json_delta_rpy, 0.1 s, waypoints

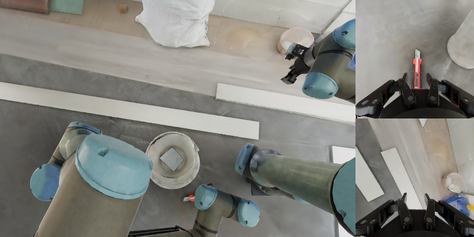R 442 -487 252, 20 -15 -97, 80 -55 26, 56. L -108 -130 37, -7 30 -95, 97 22 0, 60. Camera 79 1 884, 24 0 -97, 1 -100 0

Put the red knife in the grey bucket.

{"right": {"position": {"x": 0.2, "y": -1.1, "z": 0.2}, "rotation": {"roll": 0.0, "pitch": 0.0, "yaw": 0.3}, "grip": 0.63}, "left": {"position": {"x": 0.0, "y": 0.1, "z": -5.1}, "rotation": {"roll": 0.2, "pitch": -0.1, "yaw": 0.2}}}
